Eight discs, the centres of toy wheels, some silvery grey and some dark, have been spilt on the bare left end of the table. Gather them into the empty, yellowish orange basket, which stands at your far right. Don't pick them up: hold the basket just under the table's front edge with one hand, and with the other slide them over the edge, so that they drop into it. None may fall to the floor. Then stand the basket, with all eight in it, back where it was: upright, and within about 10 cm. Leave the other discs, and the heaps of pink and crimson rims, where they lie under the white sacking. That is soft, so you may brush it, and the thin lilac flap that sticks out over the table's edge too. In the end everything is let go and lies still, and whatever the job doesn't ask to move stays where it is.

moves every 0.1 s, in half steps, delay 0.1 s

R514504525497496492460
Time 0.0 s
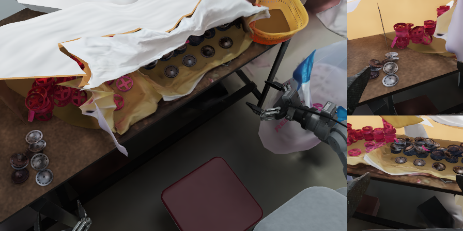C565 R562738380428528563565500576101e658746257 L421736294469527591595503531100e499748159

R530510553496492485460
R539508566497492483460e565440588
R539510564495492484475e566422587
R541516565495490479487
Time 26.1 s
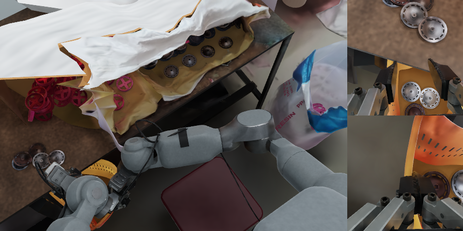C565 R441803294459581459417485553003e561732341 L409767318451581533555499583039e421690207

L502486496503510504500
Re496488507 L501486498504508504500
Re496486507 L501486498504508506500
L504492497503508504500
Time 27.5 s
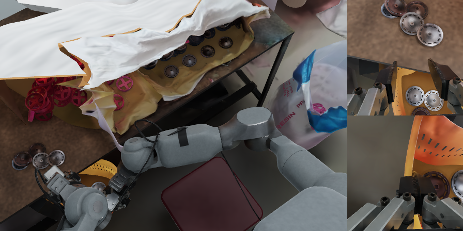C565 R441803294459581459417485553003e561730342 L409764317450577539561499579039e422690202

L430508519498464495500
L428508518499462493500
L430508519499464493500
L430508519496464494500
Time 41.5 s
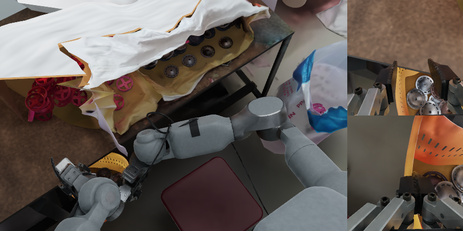C565 R450803300459581459417485553003e569726349 L416763322449577539561500579039e420689210

L504500504
L504500504
L504500504
L504500502
hold
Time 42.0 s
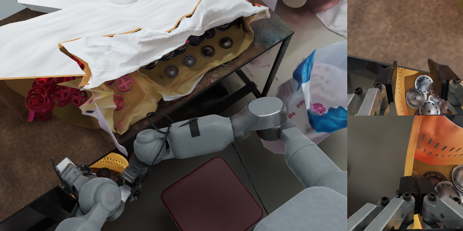C565 R450803300459581459417485553003e569726349 L416763322450577540562500579039e420689210

hold
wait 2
R528500498 L501492489502502501500
R558500495 L502482479504504504500
R574502490 L502478474504506504500
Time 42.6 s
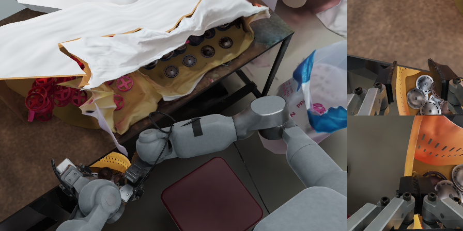C565 R454802301458581459417484553003e573726350 L417762321450576541563499578039e421688207

R573500487497502501498 L506476470504508504500
R573498492497504501498 L504470464505508507500
R572498494500504500498 L507470463506508505500
R569494496500506500498 L507470463506508505500
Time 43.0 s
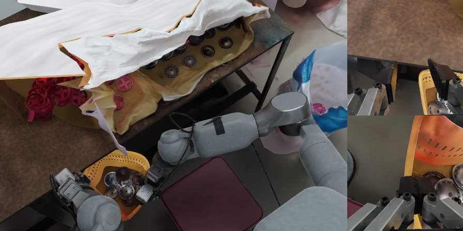C565 R469803301457581460419485556003e588726352 L417757315449572547567499574039e423687196

R570496499499508502498 L505468462505506507500
R570498504499510502498 L507470463505506507500
R570496508498510499498 L509470464506508505500
R568494512498512499498 L507470463506508505500
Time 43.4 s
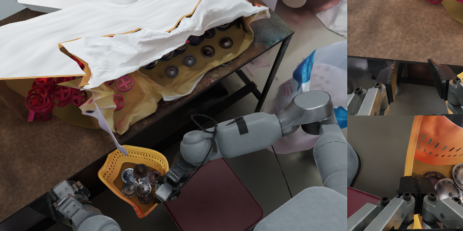C565 R484803303455581463423485561003e605725353 L418750307449568552571499571039e428687182

R565494517500512500498 L504470464506508505500
R565494517499512502498 L504470464506508505500
R563494522499514502498 L502470465505506507500
R564496525500514500498 L503470468505504507500
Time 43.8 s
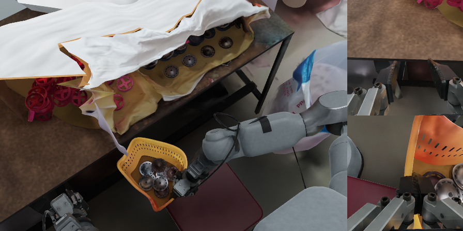C565 R497803308451581468429485569003e621722350 L419745300449564558575499566039e436686168

R561494526500514500498 L504482484
R559494529500516500498 L500492496
R558494531500516500498
R558494531499514502498
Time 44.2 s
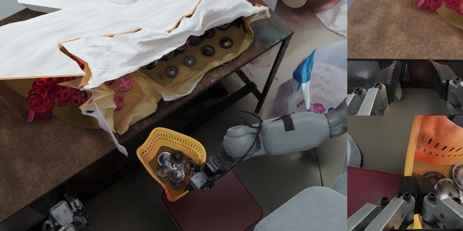C565 R510802315448581474437485576003e637717346 L420742297449562560576500565039e441686162

R559494534499516502498
R558496536500516500498
R556496535500516500498
R557494538500516500498e555470462
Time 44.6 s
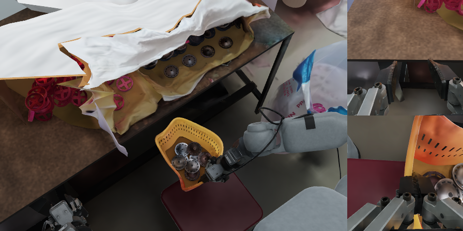C565 R522801323445581480447484583003e650709340 L420742297449562560576500565039e441686162

R559496538500516500498e551468461
R557492538500516500498
R556490539500516500498
R554490540500514500498
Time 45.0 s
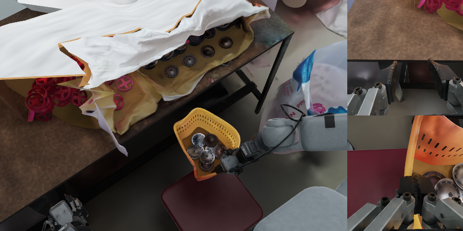C565 R534800331443581487457485589003e660702332 L420742297449562560576500565039e441686162

R555488541501514498498
R556486544501516498498
R554484545500514500498
R553482542500512500498
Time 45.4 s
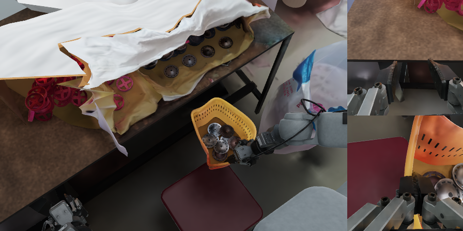C565 R545797339442581493467485593003e667692326 L420742297449561560576500565039e441686162

R556482546501514498498
R554480545501514498498
R551476546500512500498
R550472547502512501498
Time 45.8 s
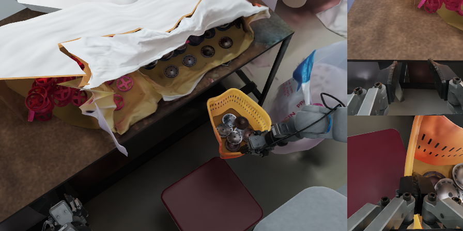C565 R556793348441581498476485596003e671684319 L420742297449561560576500565039e441686162

R551474550503514499498
R548472546500512500498
R548468546500510500498
R548466551503512499498e504458479
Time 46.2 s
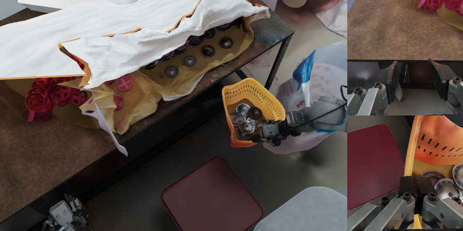C565 R566787357441581503485485598003e674677313 L420742297449561560576500565039e441686162

R547466550503512499498e502458483
R549468545501510498498
R547468544500510500498
R547466550501510498498
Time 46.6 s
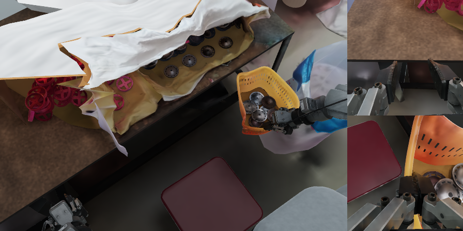C565 R576780366442581508493485599003e675670309 L420742297449561560576500565039e441686162

R546464552501510498498
R546464552502510501498
R542466555502510501498
R539470560501512498498
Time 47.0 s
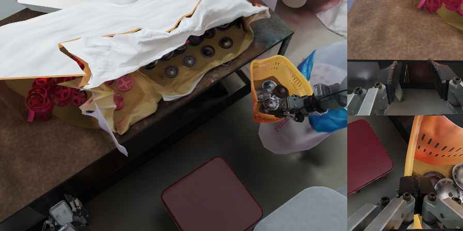C565 R584774375442581512500485599003e675667305 L420742297449561560576500565039e441686162

R539470562501510498498
R532474565503510499498
R527476572502510501498e496508518
R522478567500508500498e494512521
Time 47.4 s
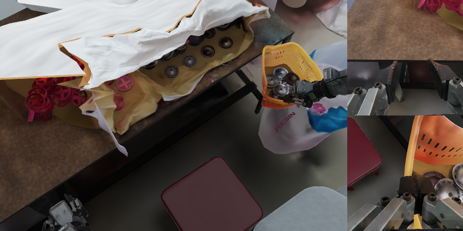C565 R591768387444581516507485599003e675668306 L420742297449561560576500565039e441686162

R522484573501508498498
R514488574502508501498
R512490575502508501498
R509492576500508500498
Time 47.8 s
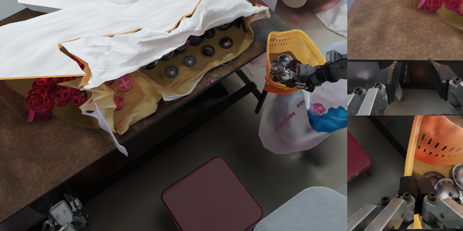C565 R595766401445581519512485598003e674673311 L420742297449561560576500565039e441686162

R504492578502508501498
R502492577502508501498
R502492577500508500498
R501492579502506501498
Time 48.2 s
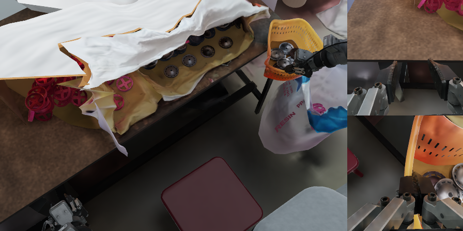C565 R595765416446582522517485597003e671683319 L420742297449561560576500565039e441686162

R501492579502506501498
R503492580501508503498
R500490580501508503498
R502492577502508501498
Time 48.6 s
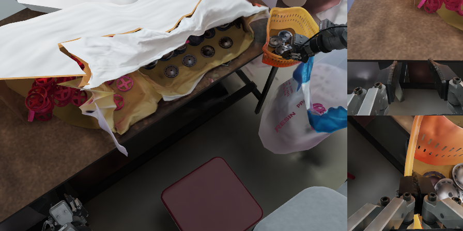C565 R595765431447582524520485597003e664695328 L420742297449561560576500565039e441686162

R493492577501508503498
R488496574499506502498e438548552
R484496572501506503498e433540554
R477496564500506504498
